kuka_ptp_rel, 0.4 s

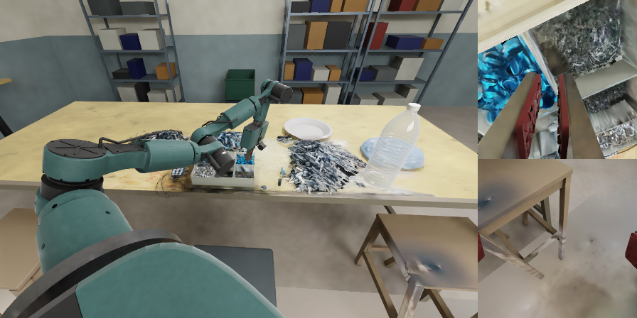R joints 118 -90 74 76 -9 -51 -158, 661 -410 -67, 81 -1 -58, -3 -100 -2, 86. L joints -152 -80 111 -48 -21 121 64, 583 512 84, -23 9 -97, -93 -32 19, 9. Base. Head 47 36. Camera 88 43 574, 55 59 -59, 72 -69 -1

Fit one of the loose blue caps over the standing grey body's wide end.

L: PTP_REL {A1 0.20, A2 10.02, A3 -8.63, A4 -2.15, A5 -9.60, A6 -2.05, A7 0.22}
L: GRIP(10.3)
SET_base({forward 0.0, left 0.0, turn_left 0.29})
